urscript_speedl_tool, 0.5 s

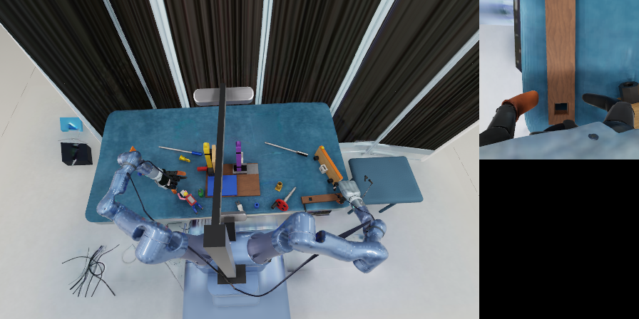R 486 1223 450, -26 97 -2, -8 0 100, 50, tips 1 95 120, -9 137 137, -13 79 74, -29 85 66, -47 88 59. L -278 1128 520, 97 7 25, -10 99 11, 50, tips 0 96 121, 14 140 136, 23 76 91, 36 82 76, 55 87 71. Camera 1265, -1 88 48, 100 1 0

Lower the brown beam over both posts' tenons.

speedl(in_tool([-0.024, 0.004, 0.040, 0.01, 0.00, -0.01]), a=5) # right
rq_move(115) # right
set_thumb([0.000, 0.000, 0.000]) # right
set_index([0.000, 0.000, 0.000]) # right
set_middle([0.000, 0.000, 0.000]) # right
set_ring([0.000, 0.000, 0.000]) # right
set_little([0.000, 0.000, 0.000]) # right
speedl(in_tool([0.000, 0.000, 0.000, 0.00, 0.00, 0.00]), a=5) # left
rq_move(117) # left
set_thumb([0.000, 0.000, 0.000]) # left
set_index([0.000, 0.000, 0.000]) # left
set_middle([0.000, 0.000, 0.000]) # left
set_ring([0.000, 0.000, 0.000]) # left
set_little([0.000, 0.000, 0.000]) # left
